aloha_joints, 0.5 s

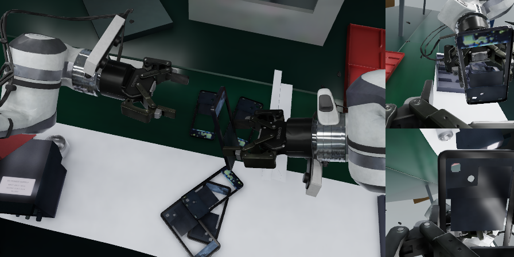R joints 6 -10 1 -146 79 108 -115, 402 -29 296, -3 93 -36, -95 9 31, 77. L joints -21 2 26 -137 -82 86 -50, 448 78 340, -4 -100 -5, -99 3 15, 88. Camera 75 -27 947, 45 10 -89, 22 -97 0
[-0.361, 0.028, 0.460, -2.399, -1.433, 1.505, -0.877, 1.00, 0.105, -0.175, 0.023, -2.555, 1.381, 1.886, -2.012, 0.87]

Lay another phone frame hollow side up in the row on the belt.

[-0.360, -0.012, 0.457, -2.442, -1.485, 1.504, -0.901, 1.00, 0.083, 0.055, -0.029, -2.469, 1.613, 1.591, -2.368, 0.42]
